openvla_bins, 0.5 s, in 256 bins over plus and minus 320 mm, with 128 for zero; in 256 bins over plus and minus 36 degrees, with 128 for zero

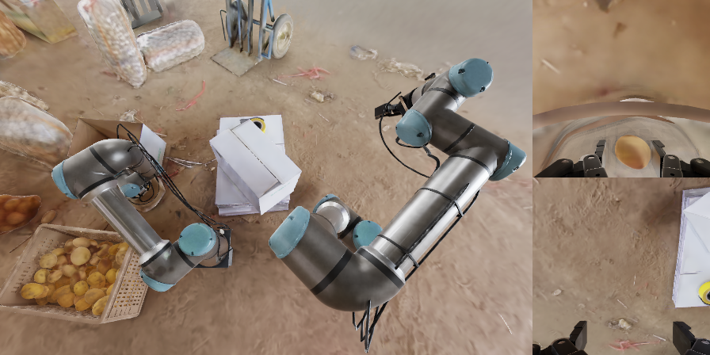R 429 -213 755, 1 -2 100, -100 0 1, 87. L -737 116 1360, 8 51 86, -59 72 -37, 50. Camera 1299, -2 -45 -89

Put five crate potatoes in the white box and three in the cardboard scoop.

128 128 128 128 128 128 254 128 108 91 128 128 128 146
